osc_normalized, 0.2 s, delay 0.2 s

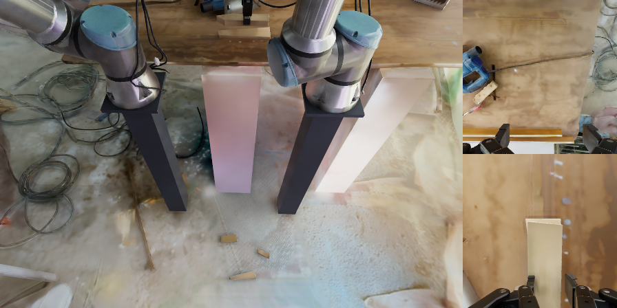R 274 -40 67, 0 0 -100, -100 -1 0, 39. L 375 350 406, 45 0 -89, 0 100 0, 88. Camera -616 -16 607, 55 2 -84, 3 -100 0

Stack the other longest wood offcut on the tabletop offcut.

[-0.003, 0.002, -0.001, 0.000, 0.000, 0.000, 0.99, 0.000, 0.000, 0.000, 0.000, 0.000, 0.000, -1.00]
